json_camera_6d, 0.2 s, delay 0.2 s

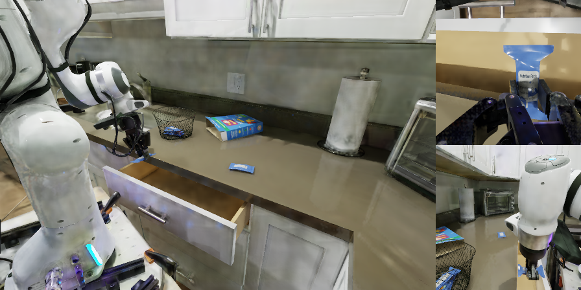R -284 42 812, 30 93 21, -82 14 56, 27. Camera 430, 2 -90 -44
{"arm": {"position": [-0.284, 0.042, 0.812], "rotation": [-0.493, 0.343, -0.799, -0.815, 0.138, 0.562], "gripper": 0.027}}

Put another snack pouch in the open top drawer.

{"arm": {"position": [-0.289, 0.141, 0.853], "rotation": [-0.505, 0.373, -0.778, -0.802, 0.130, 0.583], "gripper": 0.000}}
